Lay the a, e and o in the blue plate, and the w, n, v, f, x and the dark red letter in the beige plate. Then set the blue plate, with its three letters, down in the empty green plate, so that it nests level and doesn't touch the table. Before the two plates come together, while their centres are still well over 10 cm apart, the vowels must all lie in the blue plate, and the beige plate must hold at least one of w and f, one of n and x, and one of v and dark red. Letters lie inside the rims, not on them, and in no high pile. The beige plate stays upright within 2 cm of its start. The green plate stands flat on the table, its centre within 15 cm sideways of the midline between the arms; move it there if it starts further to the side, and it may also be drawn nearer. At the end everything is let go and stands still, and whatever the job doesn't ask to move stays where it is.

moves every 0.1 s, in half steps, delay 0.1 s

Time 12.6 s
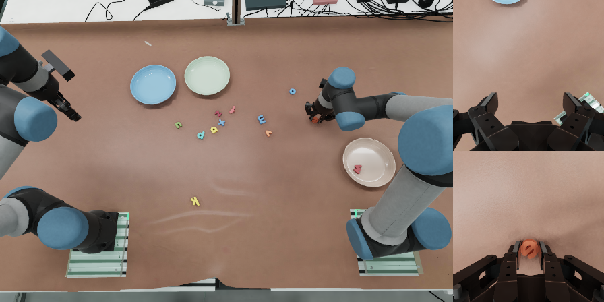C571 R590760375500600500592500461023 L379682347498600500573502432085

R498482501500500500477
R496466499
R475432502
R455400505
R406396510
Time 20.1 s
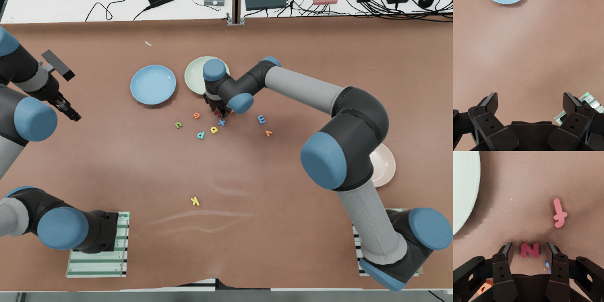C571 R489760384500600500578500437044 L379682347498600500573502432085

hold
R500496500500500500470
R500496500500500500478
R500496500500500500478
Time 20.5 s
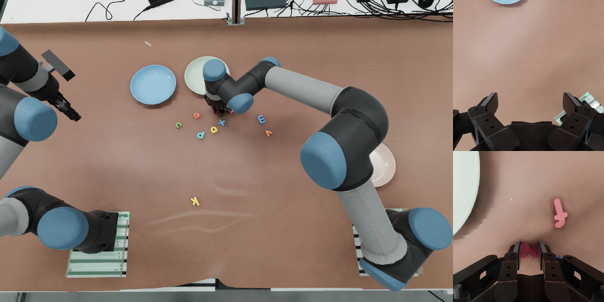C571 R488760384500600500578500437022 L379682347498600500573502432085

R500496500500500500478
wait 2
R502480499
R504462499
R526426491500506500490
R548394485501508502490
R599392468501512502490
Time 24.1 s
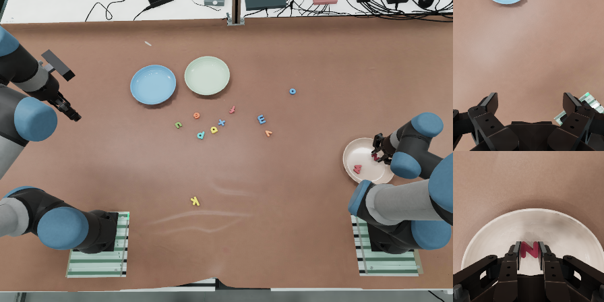C571 R644757333500600500541500409022 L379682347498600500573502432085

R504506501
hold
hold
hold
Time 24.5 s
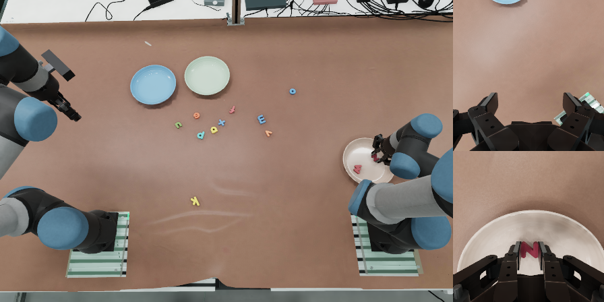C571 R645758333500600499540500408022 L379682347498600500573502432085

hold
hold
hold
hold
R498498501500500500514
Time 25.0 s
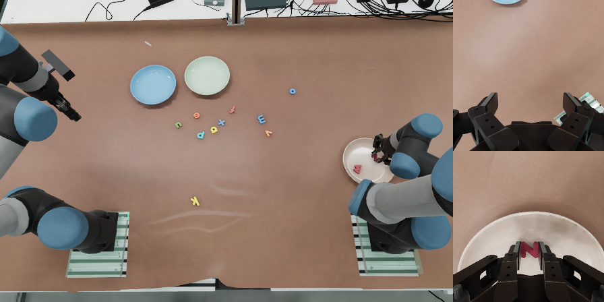C571 R645758333500600500540500408022 L379682347498600500573502432085

R498496501500500500513
R496478501500500500513
R497462503500500500513
R477434525502500499508
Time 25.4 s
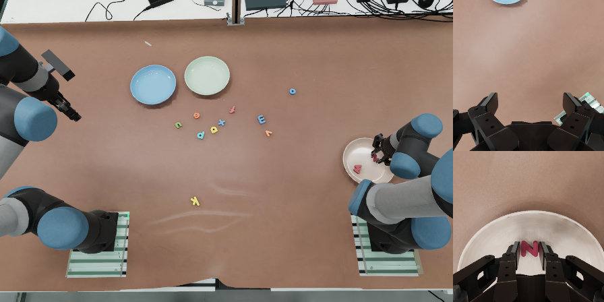C571 R645758333500600499540499408031 L379682347498600500573502432085

R458412544
R422416580502500499511
R392428610502502499511
R369450635500502500511
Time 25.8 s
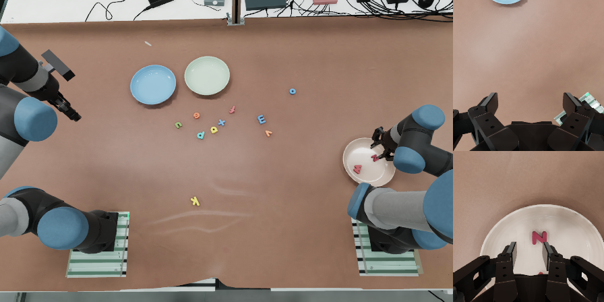C571 R640749337500600500540500408035 L379682347498600500573502432085

R353470649500502500511
R343484657
R338492660
R336498661500502500500
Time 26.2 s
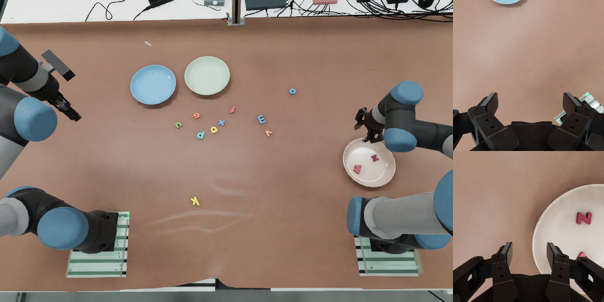C571 R622744357500600500539500408046 L379682347498600500573502432085

R334500662
R334502662
R334502662500504500500
R334502662
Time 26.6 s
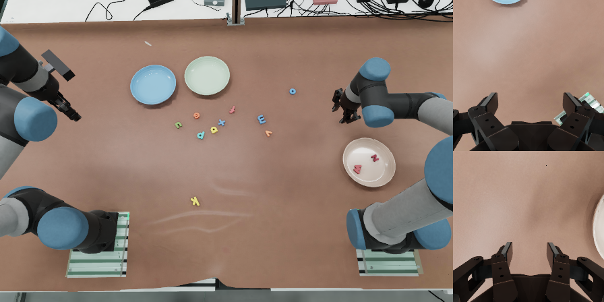C571 R605744374500600500539500408046 L379682347498600500573502432085

R334502662
R339510658
R342518655500502500500
R364536632
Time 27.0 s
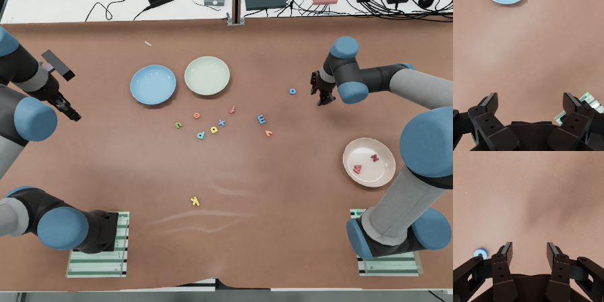C571 R586744394500600500537500407046 L379682347498600500573502432085

R386554610
R418558575
R447558548
R469544526
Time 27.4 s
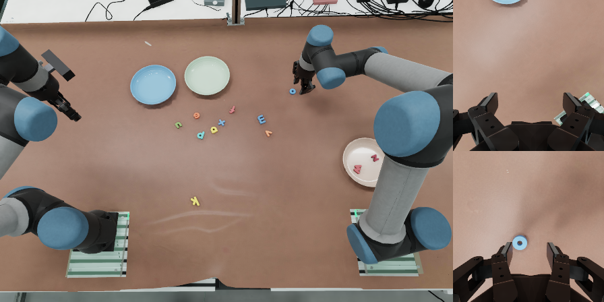C571 R571750408500600500537500407046 L379682347498600500573502432085

R482528515
R490516508
R493508505
R494504502
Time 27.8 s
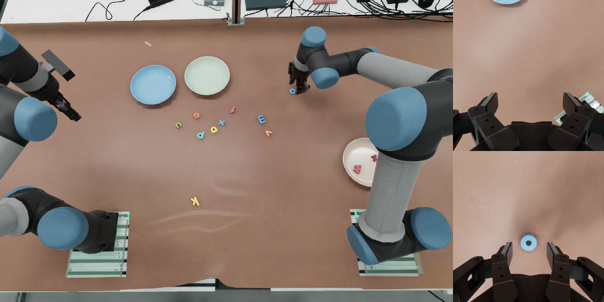C571 R570754410500600500537500407046 L379682347498600500573502432085

R496502501
R496502501
hold
hold
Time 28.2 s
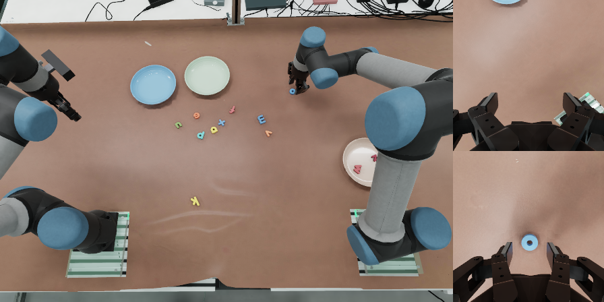C571 R569754410500600500537500407046 L379682347498600500573502432085

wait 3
R500514500500504500500
R499528498
R499536498
R501542497
R501534497
R501526497
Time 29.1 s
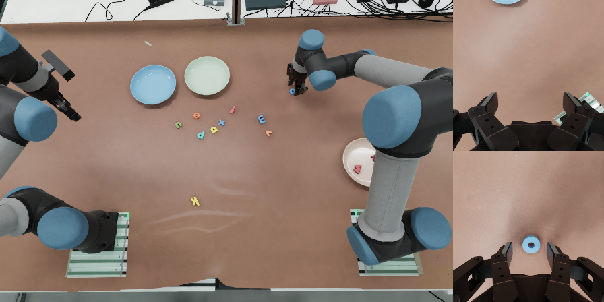C571 R569757410500600500536500407046 L379682347498600500573502432085

R501516496
R501510496
R501506496
R501504496
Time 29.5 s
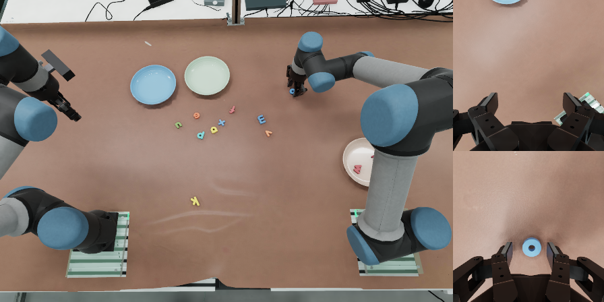C571 R569760410500600500535500406046 L379682347498600500573502432085

R501502497500500500460
R501500497500500500460
R501500497500500500460
hold
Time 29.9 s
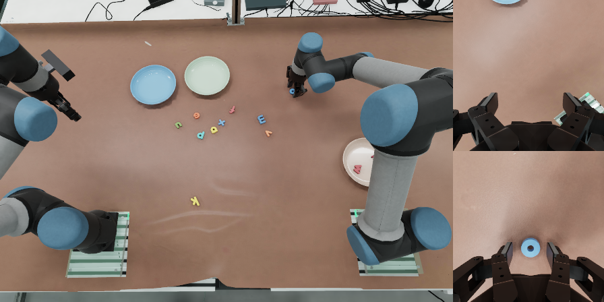C571 R569760410500600500535500406039 L379682347498600500573502432085

R500498500500500500468
R501496502500500500476
R501496502500500500476
R501496502500500500476
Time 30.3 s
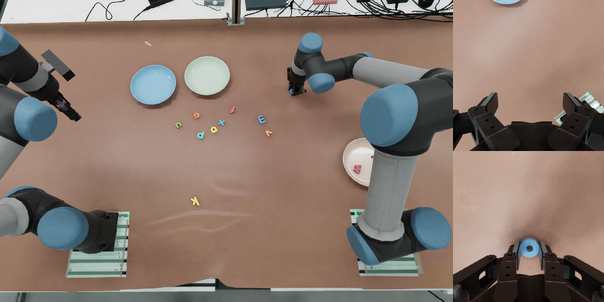C571 R569760410500600500535500406024 L379682347498600500573502432085

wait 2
R498480501
R498466501
R479432501
R459400504
R412394508
R370396509
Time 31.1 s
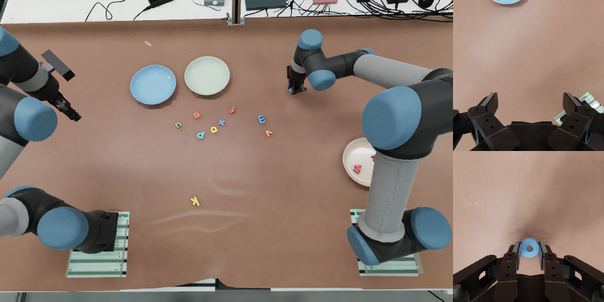C571 R567755409500600499535499406024 L379682347498600500573502432085

R333420512
R309444512
R296472510
R289492508
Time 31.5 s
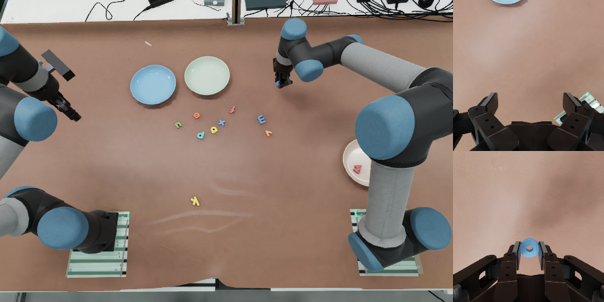C571 R549745411500600500535500406024 L379682347498600500573502432085

R302526508
R318556506
R362578504
R399590503
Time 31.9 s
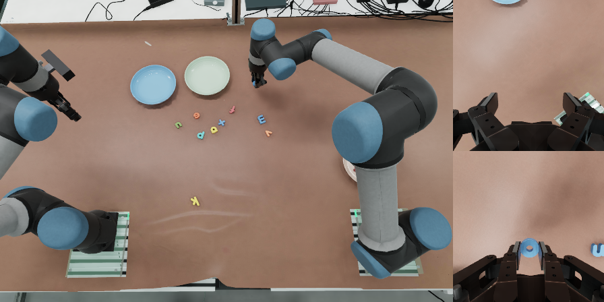C571 R525747412500600500535500406024 L379682347498600500573502432085

R437580503
R465564502
R482540502
R491522503
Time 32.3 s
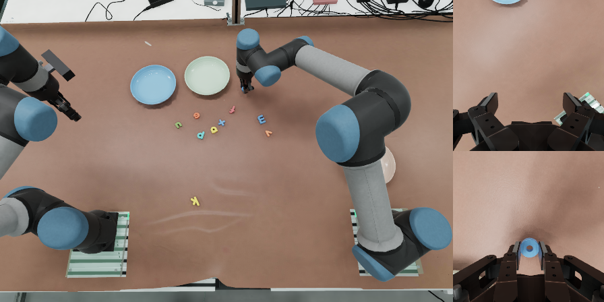C571 R516758411500600500535500406024 L379682347498600500573502432085

R495510504
R495502504
R497500503
R497498503
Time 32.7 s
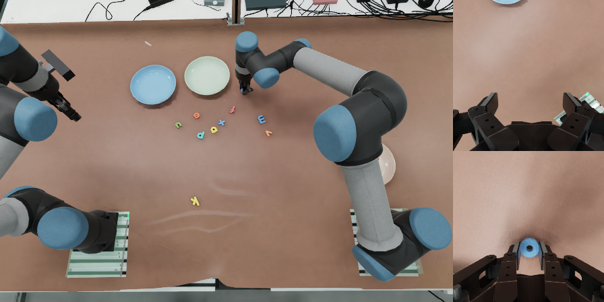C571 R516760412500600500535500406024 L379682347498600500573502432085

R497498503
hold
hold
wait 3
R502498499500500500514
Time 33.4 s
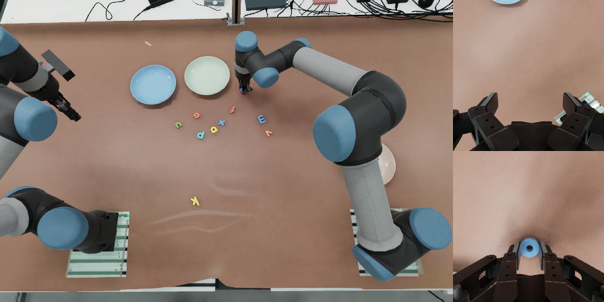C571 R515759412500600500535500406024 L379682347498600500573502432085

R502496499500500500513
R501488496500494500513
R497482492500488500513
R488474472500470500508
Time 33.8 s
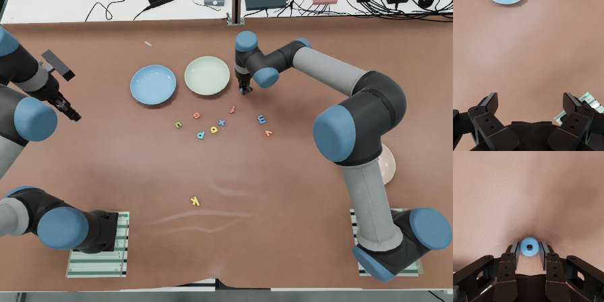C571 R515759412500600500536500407033 L379682347498600500573502432085

R477466453500454500500
R467468429500436500500
R456470411500420500500
R452476400500410500500
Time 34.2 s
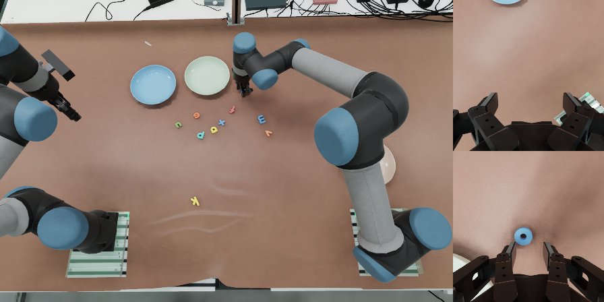C571 R512756406500600500554500416037 L379682347498600500573502432085

R449480395500404500500
R454484404500410500500
R457488413501418502500
R468490433501440502500
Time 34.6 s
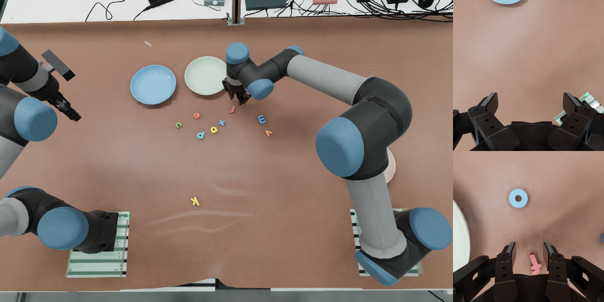C571 R506755394501600499582499443037 L379682347498600500573502432085

R476490449501456502500
R484492467501474502500
R491492480500486500500
R494492489500492500500
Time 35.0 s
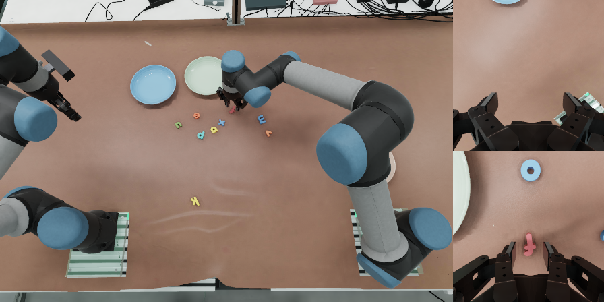C571 R504755388500600499590499457037 L379682347498600500573502432085

R498492494
R499490498
R500490500
R500490500
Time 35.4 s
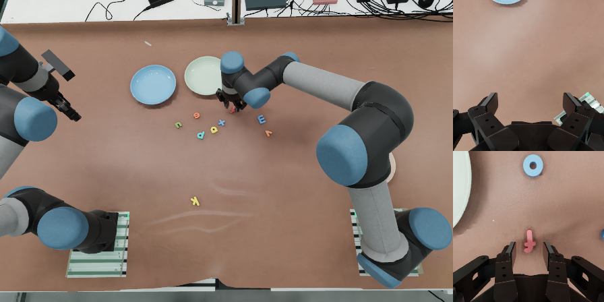C571 R503755387501600499591499459037 L379682347498600500573502432085

R500492500
R500496500
hold
hold
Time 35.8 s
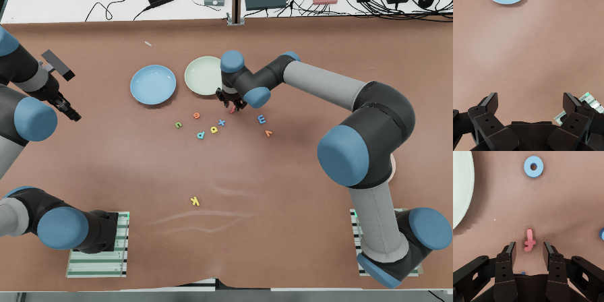C571 R503754387500600499591500459037 L379682347498600500573502432085

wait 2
R502516499
R502530499
R502538499
R502544499
R502538499
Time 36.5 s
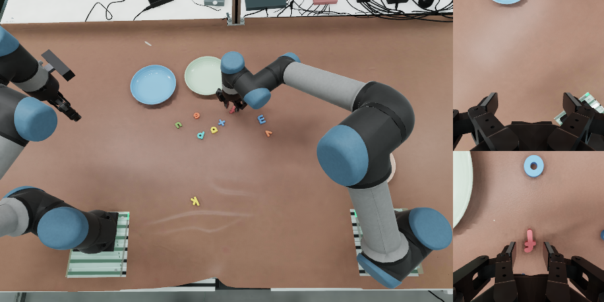C571 R503756387500600500591500459037 L379682347498600500573502432085

R502532499
R502524499
R502518499
R502514499
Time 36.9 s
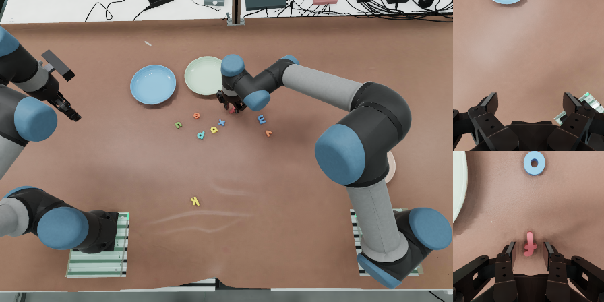C571 R503758387500600500591500459037 L379682347498600500573502432085

R502512499
R502510499500500500463
R502506499500500500463
R500502500500500500463
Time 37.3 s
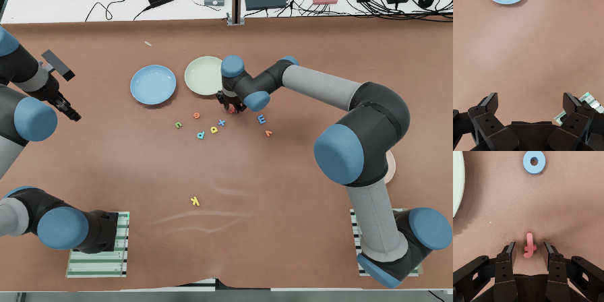C571 R503759387500600500591500459037 L379682347498600500573502432085

hold
R500498500500500500477
R500498500500500500484
R500498500500500500484
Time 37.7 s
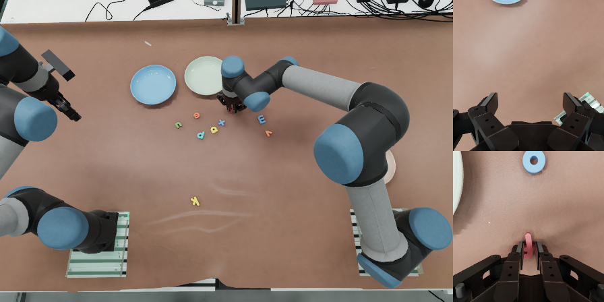C571 R503760387500600500591500459016 L379682347498600500573502432085

R502480499500502500484
R504462499
R528428490500506500490
R551394482500510500490
R601394463503514501490
R647404447503516501490
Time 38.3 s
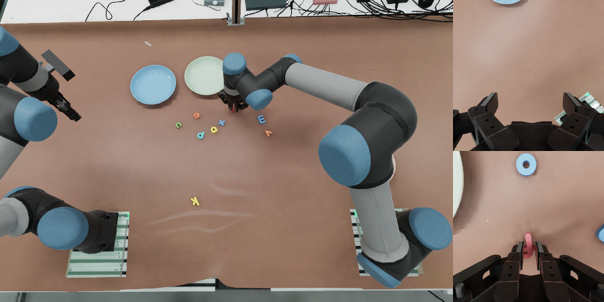C571 R507752386501600499590499457016 L379682347498600500573502432085

R684432432503518501490
R708454423503520501490
R721472417501520502490
R726482413501520502490
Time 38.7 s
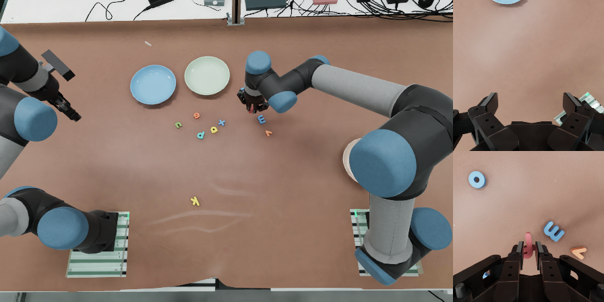C571 R526745379500600499587499451016 L379682347498600500573502432085

R730488411501520502490
R730490411503520501490
R730492411503520501490
R729494409503520501490
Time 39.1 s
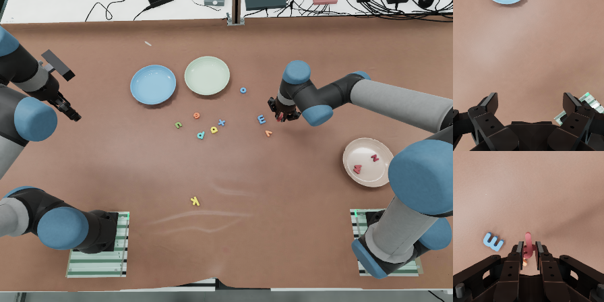C571 R558744367500600499582499443016 L379682347498600500573502432085

R729494409502520499490
R729494409502520499490
R727494410502518499490
R728496412502518499490
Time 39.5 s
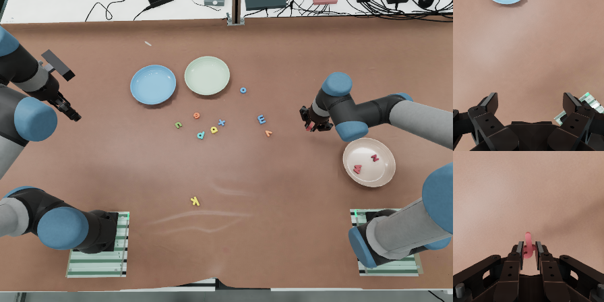C571 R582744358500600499578499437016 L379682347498600500573502432085

R728498412503518501490
R727500410501520502490
R714522415501520502490
R701544419501520502490
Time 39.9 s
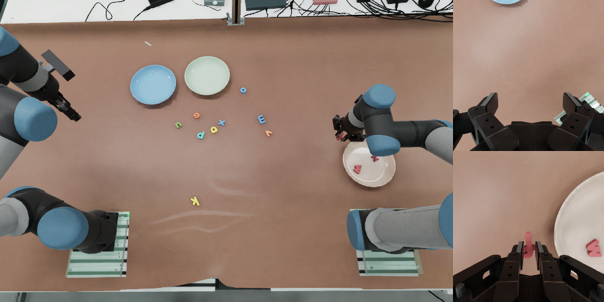C571 R610744347500600499573499431016 L379682347498600500573502432085

R654568438502518499490
R615586453502516499490
R570578471502512499490
R540566482502508499490
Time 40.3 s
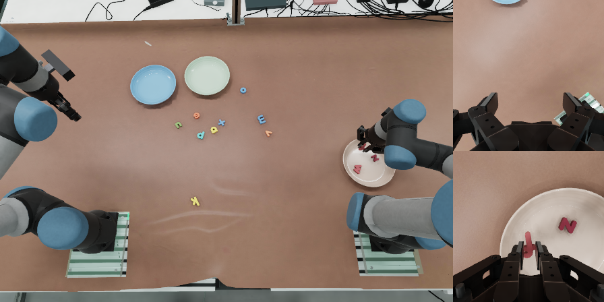C571 R630751339500600499567500426016 L379682347498600500573502432085

R520544491
R511526494
R506512498
R502504499
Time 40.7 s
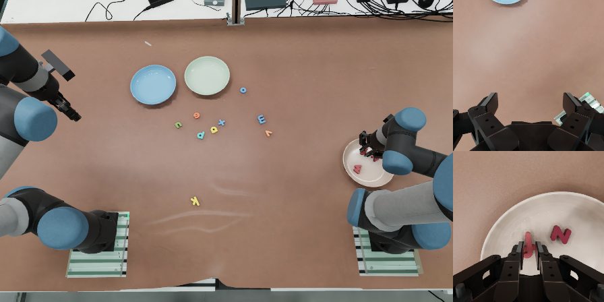C571 R634758338500600500565500424016 L379682347498600500573502432085

hold
hold
hold
R501498502500500500514
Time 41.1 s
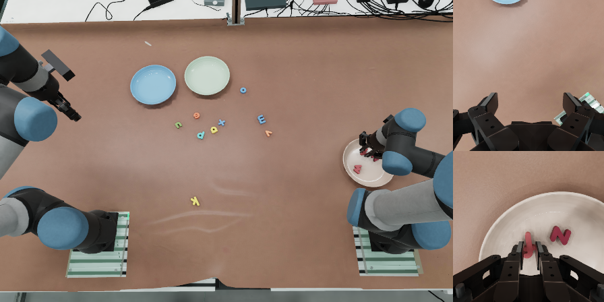C571 R634758337500600500565500424016 L379682347498600500573502432085

R501496502500500500513
R499480503500496500513
R497462503500490500513
R468436511500476500507
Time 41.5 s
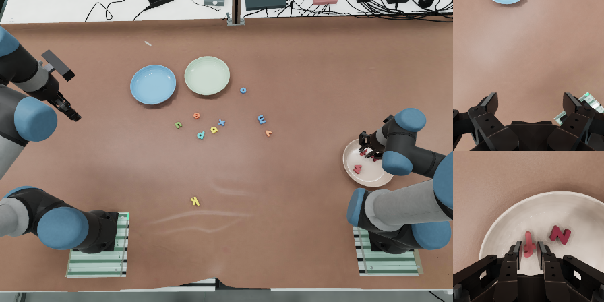C571 R634757337500600500565500424026 L379682347498600500573502432085

R440414517500464500500
R389418528500448500514
R348428538502438499514
R315450546502428499514
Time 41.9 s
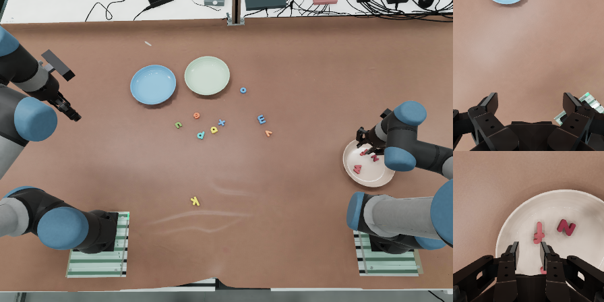C571 R626748340500600499577500436029 L379682347498600500573502432085

R293468551502424499514
R283484552500422500500
R277492552500422500500
R272498552500420500500
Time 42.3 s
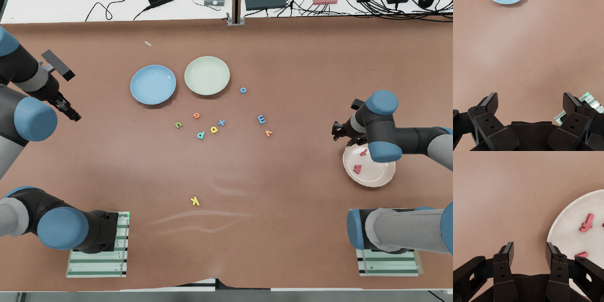C571 R605744345500600500591500459043 L379682347498600500573502432085

R272500552500420500500
R270502551500420500500
R270502551500420500500
R274510549500420500500
